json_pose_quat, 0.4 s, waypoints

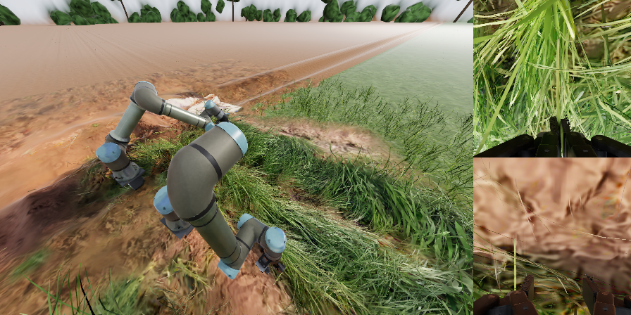R 107 -779 95, -3 -11 -99, 26 96 -12, 55. L 798 -84 260, 47 -39 -79, 41 89 -19, 5. Camera -82 -706 969, 58 39 -71, 55 -83 0
{"right": {"position": [0.107, -0.779, 0.095], "rotation": [0.007, -0.131, -0.990, 0.059], "gripper": 0.055}, "left": {"position": [0.798, -0.084, 0.260], "rotation": [0.283, 0.174, 0.930, -0.156], "gripper": 0.005}}

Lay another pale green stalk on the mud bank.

{"right": {"position": [0.108, -0.779, 0.095]}, "left": {"position": [0.824, 0.032, 0.224], "rotation": [0.227, 0.166, 0.957, -0.073], "gripper": 0.000}}
